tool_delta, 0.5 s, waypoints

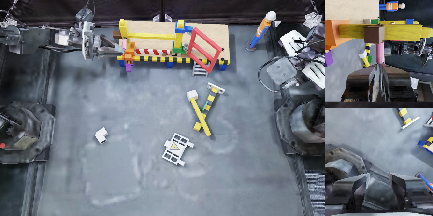R 339 575 279, -1 100 1, -49 -1 87, 32. L -124 631 389, 97 25 -4, 25 -97 -2, 3. Camera 787, 0 95 31, 100 0 0

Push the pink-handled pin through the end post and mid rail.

R500499500501500499499 L499501500501501500499
